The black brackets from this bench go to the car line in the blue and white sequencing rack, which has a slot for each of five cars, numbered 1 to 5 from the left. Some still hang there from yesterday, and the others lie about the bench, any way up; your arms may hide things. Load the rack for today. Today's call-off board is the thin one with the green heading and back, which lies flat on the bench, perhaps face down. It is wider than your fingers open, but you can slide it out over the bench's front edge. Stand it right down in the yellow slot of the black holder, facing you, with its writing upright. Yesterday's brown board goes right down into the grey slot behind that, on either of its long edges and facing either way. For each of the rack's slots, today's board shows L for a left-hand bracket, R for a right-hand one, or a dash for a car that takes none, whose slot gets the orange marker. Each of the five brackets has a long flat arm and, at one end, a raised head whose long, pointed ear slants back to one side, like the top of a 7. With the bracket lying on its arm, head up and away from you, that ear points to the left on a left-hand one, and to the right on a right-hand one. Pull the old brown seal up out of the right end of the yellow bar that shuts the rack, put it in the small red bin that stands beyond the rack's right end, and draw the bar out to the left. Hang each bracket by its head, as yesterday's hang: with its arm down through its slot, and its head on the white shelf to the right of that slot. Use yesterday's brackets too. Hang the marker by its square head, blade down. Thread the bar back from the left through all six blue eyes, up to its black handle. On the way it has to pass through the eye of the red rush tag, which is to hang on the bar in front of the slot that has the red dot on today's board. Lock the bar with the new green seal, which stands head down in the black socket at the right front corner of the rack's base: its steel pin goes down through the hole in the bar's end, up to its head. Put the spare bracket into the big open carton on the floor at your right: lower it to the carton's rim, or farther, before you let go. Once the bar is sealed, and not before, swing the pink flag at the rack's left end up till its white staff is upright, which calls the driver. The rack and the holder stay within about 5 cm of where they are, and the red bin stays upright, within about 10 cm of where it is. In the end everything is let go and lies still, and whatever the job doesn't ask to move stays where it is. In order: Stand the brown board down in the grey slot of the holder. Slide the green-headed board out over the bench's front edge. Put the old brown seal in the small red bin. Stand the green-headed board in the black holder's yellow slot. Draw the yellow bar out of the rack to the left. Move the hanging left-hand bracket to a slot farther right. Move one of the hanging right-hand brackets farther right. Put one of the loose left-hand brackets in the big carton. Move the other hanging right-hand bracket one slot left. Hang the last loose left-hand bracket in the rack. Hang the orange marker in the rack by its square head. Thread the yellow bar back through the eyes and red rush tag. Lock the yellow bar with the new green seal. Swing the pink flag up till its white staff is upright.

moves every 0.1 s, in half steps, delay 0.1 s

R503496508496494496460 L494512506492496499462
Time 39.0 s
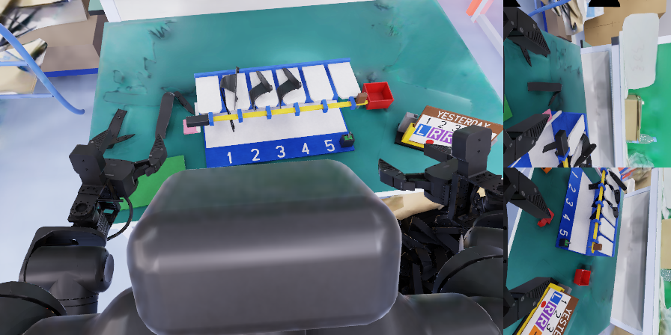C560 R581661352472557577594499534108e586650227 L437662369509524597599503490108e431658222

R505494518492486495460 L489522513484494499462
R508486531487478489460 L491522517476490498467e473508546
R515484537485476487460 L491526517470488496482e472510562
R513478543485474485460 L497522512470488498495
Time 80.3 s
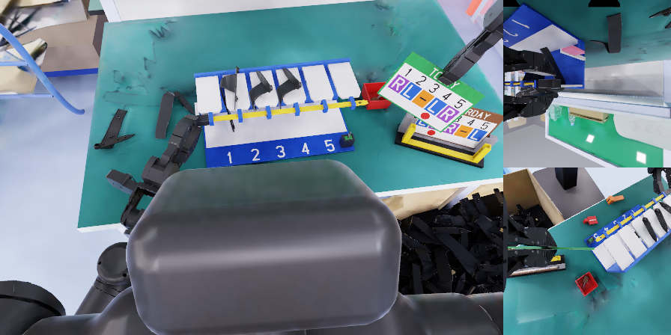C560 R607638382471595494544519588004e621578299 L470660372537500593500400500035e420657230

R563532482504490478496e518496473
R555530482503490480496e516496475
R549522482503492482496
R539520487503494486496
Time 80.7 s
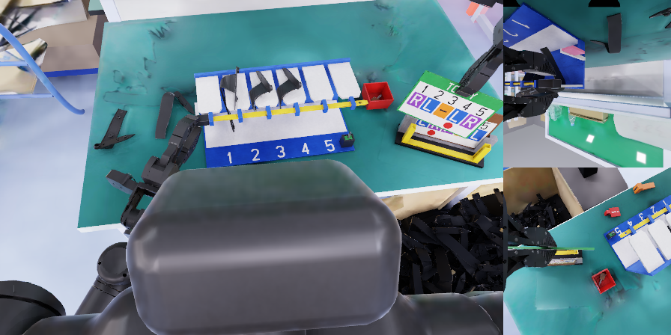C560 R618644378486599495539510591004e624579295 L470660372537500593500400500035e420657230

R531516490501496490496
R528512492501496492496
R524512492501496492496
R520510493501498492496
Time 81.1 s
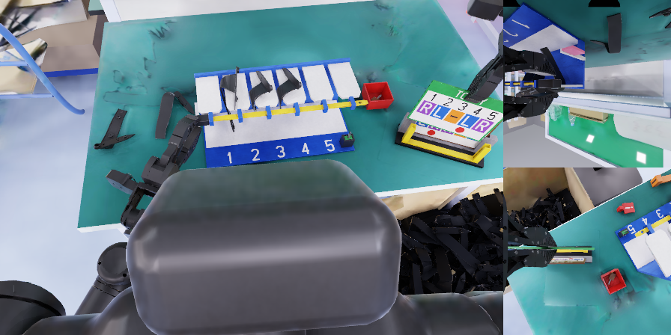C560 R624647376493600496536507593004e626579292 L470660372537500593500400500035e420657230

R516510495
R516508497500500496496
R516508495500498494496
R516508495
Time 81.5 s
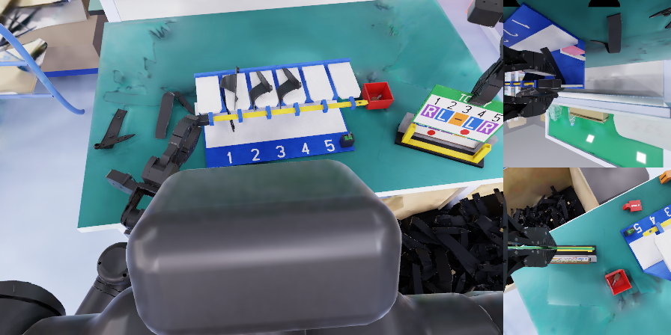C560 R626648376496600496535505593004e627580291 L470660372537500593500400500035e420657230

R514508495502498496496
R512506497
R506504498
R504502500
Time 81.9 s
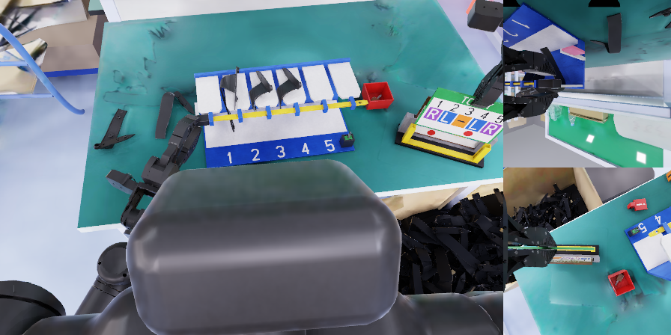C560 R628649375498600497534504594004e627580290 L470660372537500593500400500035e420657230

R506502500
R504502500
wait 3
R502504500
R502510500498500500496
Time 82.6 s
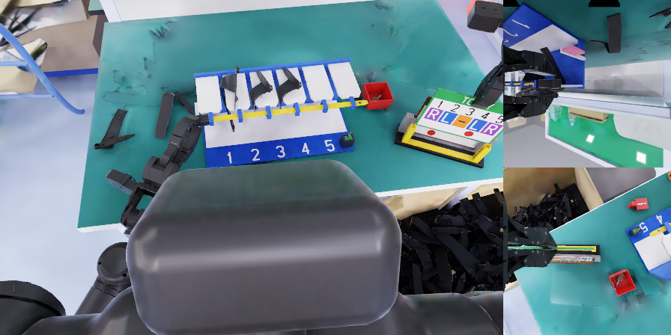C560 R628650375499600497534503594004e627580290 L470660372537500593500400500035e420657230

R502512498496500502496
R498512500
R498512500496500502496
R496514500
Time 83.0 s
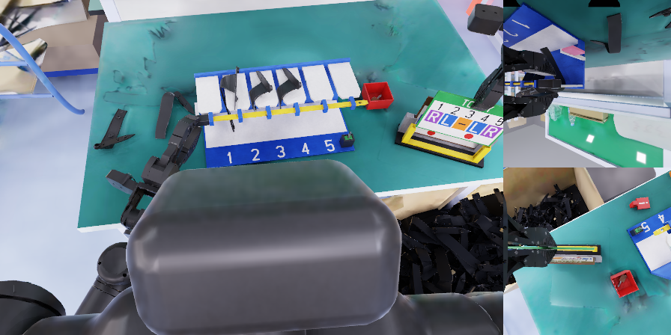C560 R629652375498600495535505594004e627581290 L470660372537500593500400500035e420657230

R496510500
R498508500
R498510500498500500496
R498514500
